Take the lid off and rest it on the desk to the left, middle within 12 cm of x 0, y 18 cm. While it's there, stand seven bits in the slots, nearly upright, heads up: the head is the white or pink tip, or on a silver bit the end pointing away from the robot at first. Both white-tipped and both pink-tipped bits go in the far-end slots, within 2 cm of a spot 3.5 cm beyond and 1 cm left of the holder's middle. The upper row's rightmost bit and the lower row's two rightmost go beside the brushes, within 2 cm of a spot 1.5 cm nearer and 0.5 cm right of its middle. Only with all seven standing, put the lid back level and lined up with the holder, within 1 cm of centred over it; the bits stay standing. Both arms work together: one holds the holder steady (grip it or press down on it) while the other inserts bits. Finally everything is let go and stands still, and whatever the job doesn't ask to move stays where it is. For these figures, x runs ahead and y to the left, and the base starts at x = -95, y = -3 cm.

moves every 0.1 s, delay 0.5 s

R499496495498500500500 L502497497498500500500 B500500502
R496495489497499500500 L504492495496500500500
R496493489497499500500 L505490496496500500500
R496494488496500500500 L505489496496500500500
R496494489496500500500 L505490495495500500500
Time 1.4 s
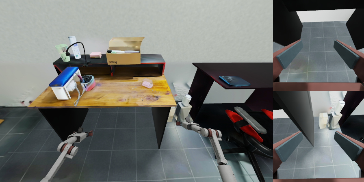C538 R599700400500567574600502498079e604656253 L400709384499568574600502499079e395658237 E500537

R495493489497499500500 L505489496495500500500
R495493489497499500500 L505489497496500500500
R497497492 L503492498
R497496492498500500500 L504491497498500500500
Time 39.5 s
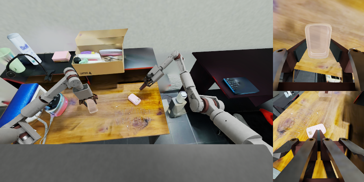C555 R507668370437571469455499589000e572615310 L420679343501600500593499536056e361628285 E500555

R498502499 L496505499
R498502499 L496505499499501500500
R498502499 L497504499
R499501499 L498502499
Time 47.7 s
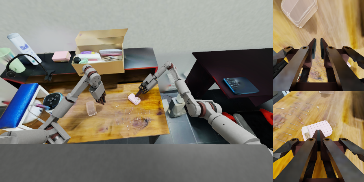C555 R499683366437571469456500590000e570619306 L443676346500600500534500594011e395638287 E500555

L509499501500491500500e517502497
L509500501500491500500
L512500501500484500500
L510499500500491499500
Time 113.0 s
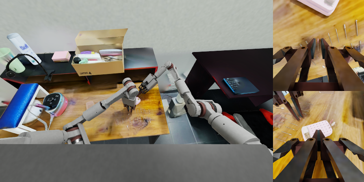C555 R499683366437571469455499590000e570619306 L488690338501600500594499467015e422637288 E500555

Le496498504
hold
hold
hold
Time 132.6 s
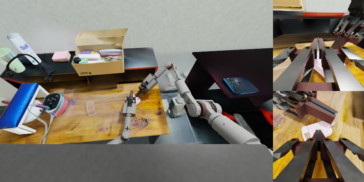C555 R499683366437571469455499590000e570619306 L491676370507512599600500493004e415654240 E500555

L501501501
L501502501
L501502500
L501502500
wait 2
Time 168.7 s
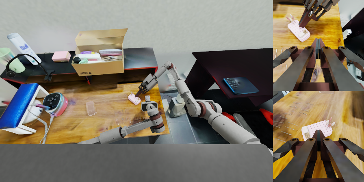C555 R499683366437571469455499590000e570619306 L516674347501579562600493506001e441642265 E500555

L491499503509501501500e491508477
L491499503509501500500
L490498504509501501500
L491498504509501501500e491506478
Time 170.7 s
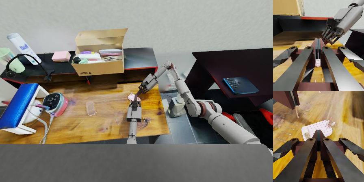C555 R499683366437571469455499590000e570619306 L498666357507517598600497494001e416654235 E500555

L496502505502500501500e503500495
L500503502e507499491
L501505501
L503505500
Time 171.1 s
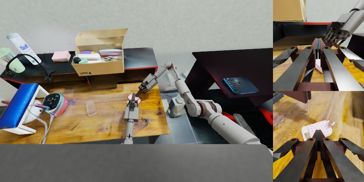C555 R499683366437571469455499590000e570619306 L495666359507507599600499493001e414654235 E500555

L502505500
L502504500
L502504500e506499495
L502504500e506499495
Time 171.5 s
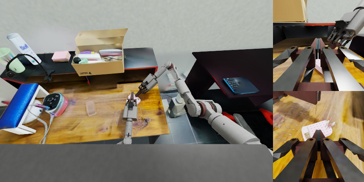C555 R499683366437571469455499590000e570619306 L493667361507504600600501493001e414654235 E500555

L501504501
L502504500
L502503500
L502503500
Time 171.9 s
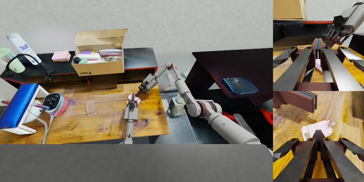C555 R499683366437571469455499590000e570619306 L495668361507504600600501493001e415654235 E500555

L502504501
L502504501
L502504500
L502502500
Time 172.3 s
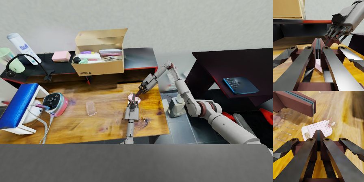C555 R499683366437571469455499590000e570619306 L496671361507505600600500493001e417654234 E500555

hold
hold
hold
hold
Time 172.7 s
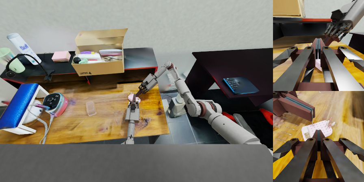C555 R499683366437571469455499590000e570619306 L496673360507505600600500493001e417654235 E500555

L501502500
L502503500
L502504500
L502504500
L501502501
L500503500
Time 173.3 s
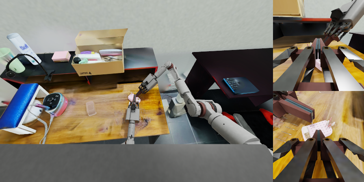C555 R499683366437571469455499590000e570619306 L497673360507505600600500493001e418654235 E500555

L500504500
L500504500
hold
hold
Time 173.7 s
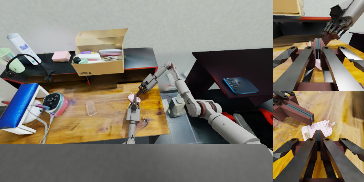C555 R499683366437571469455499590000e570619306 L498675361507505600600501493001e418654236 E500555

hold
hold
L501500501
hold
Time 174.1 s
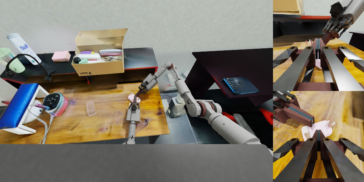C555 R499683366437571469455499590000e570619306 L498676360507505600600500493001e418654237 E500555

L501500501
L501501500
hold
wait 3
L501501501
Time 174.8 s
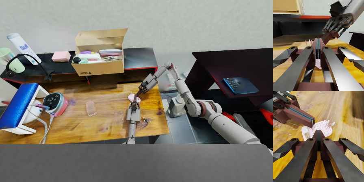C555 R499683366437571469455499590000e570619306 L498676361507505600600500493001e419653237 E500555

L501502501
hold
hold
hold
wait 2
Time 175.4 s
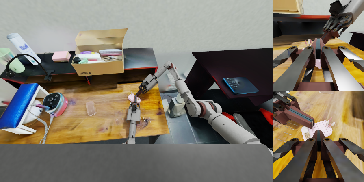C555 R499683366437571469455499590000e570619306 L498677361507505600600500493001e419653237 E500555

L500501500
L500502500
L500503500
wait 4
L500502500
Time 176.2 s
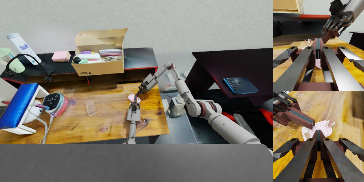C555 R499683366437571469455499590000e570619306 L498678361507505600600500493001e419653237 E500555

L500504500
L500504500
hold
hold
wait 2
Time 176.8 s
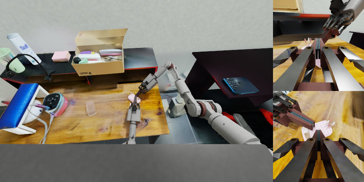C555 R499683366437571469455499590000e570619306 L498679361507505600600500493001e419653238 E500555

L500496495500500499510
L500491491499500499510
L500490490498500500507
L499491490497500500500
L499491489
L500493491
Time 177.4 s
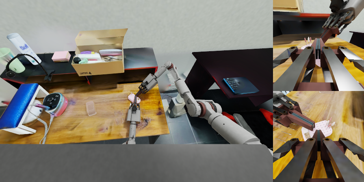C555 R499683366437571469455499590000e570619306 L498678361507505600600500493003e419653237 E500555

L503495491493500500500
L505495490486500499500
L503497492489499498500
L505499491490499498500
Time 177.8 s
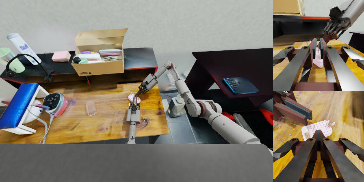C555 R499683366437571469455499590000e570619306 L498673357506507600600499494009e420653231 E500555

L508501489487500499500
L507499491490499499500
L507502492489499499500
L509503491487500499500e516495500
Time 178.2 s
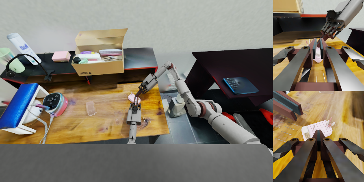C555 R499683366437571469455499590000e570619306 L500671354507520598600497493009e424652223 E500555

L507502492490499498500e506500508
L508500493490500499500
L509501491487499500500
L508500493490499499500e513497510
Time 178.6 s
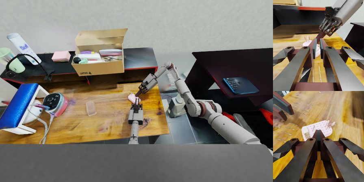C555 R499683366437571469455499590000e570619306 L502673350507537593600497494009e432649217 E500555

L508501493490499499500e506500517
L510501492488500500500
L507499494491499499500
L508499494490499499500e501502532
